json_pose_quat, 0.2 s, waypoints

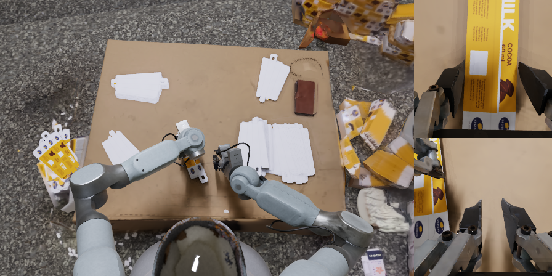R 491 -47 69, 54 29 -79, 31 -94 -14, 20. L 508 71 24, 15 7 -99, 42 -91 0, 54. Camera 70 0 1389, 35 0 -94, 3 -100 1
{"right": {"position": [0.491, -0.047, 0.069], "rotation": [0.114, -0.938, -0.126, -0.301], "gripper": 0.020}, "left": {"position": [0.508, 0.071, 0.024], "rotation": [0.018, -0.973, -0.216, -0.083], "gripper": 0.054}}

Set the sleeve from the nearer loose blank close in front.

{"right": {"position": [0.499, -0.069, 0.072], "rotation": [0.095, -0.951, -0.099, -0.276]}, "left": {"position": [0.493, 0.058, 0.031], "rotation": [0.016, -0.977, -0.196, -0.083], "gripper": 0.049}}
